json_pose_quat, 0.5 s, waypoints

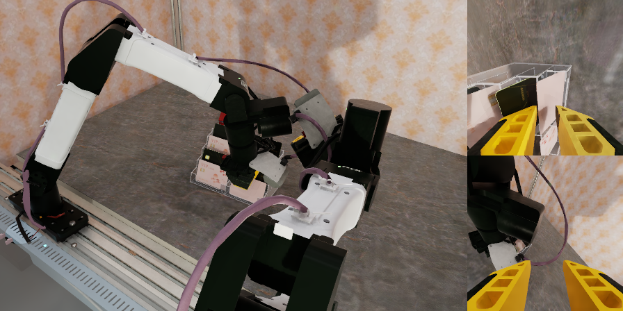R 278 -173 239, 70 68 -22, 68 -55 48, 40. L 302 -23 56, 28 2 -96, -96 -7 -28, 23. Camera -310 -408 617, 68 47 -57, 58 -82 0
{"right": {"position": [0.278, -0.173, 0.239], "rotation": [0.079, -0.626, -0.466, -0.621], "gripper": 0.040}, "left": {"position": [0.302, -0.023, 0.056], "rotation": [0.104, -0.725, 0.674, -0.099], "gripper": 0.023}}

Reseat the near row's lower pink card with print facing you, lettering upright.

{"left": {"position": [0.287, -0.023, 0.052], "rotation": [0.069, -0.729, 0.677, -0.071], "gripper": 0.015}}
